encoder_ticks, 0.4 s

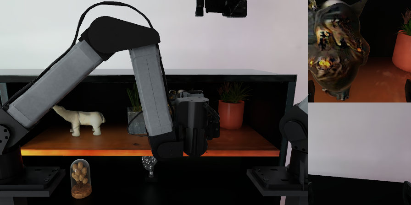R joints 38 58 66 -23 30 8, 310 -176 611, 97 12 -22, 12 -99 -1, 98. L joints -81 139 60 78 -74 -4, 227 -109 296, 99 -13 0, -13 -99 8, 97. Camera -415 5 494, 98 0 -22, 0 -100 0
2481,2706,2798,1790,2389,2139,98,1125,3628,2736,2940,1208,1997,97

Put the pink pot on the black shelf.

2481,2706,2798,1790,2389,2139,98,1101,3701,2867,2802,1210,2006,98
